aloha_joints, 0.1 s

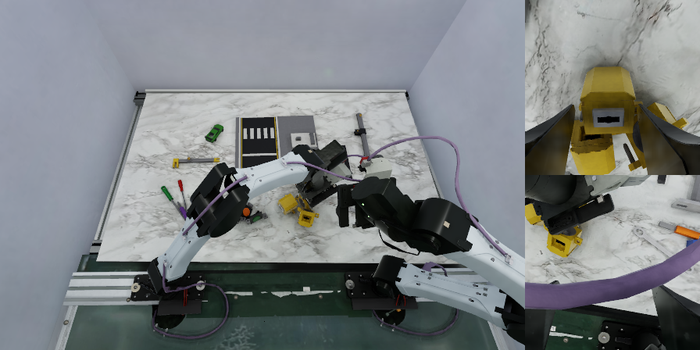R joints 55 46 56 -66 30 35, 157 -200 200, 69 10 -72, 17 -99 2, 86. L joints -59 130 110 -51 2 4, 261 -110 40, 14 -28 -95, -88 -48 1, 58. Camera -108 40 840, 49 -1 -87, -1 -100 0
[-1.021, 2.275, 1.925, -0.888, 0.032, 0.066, 0.68, 0.957, 0.800, 0.972, -1.143, 0.527, 0.606, 1.00]

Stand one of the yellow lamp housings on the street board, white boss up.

[-1.024, 2.277, 1.929, -0.864, 0.030, 0.046, 0.67, 0.957, 0.800, 0.972, -1.143, 0.527, 0.606, 1.00]
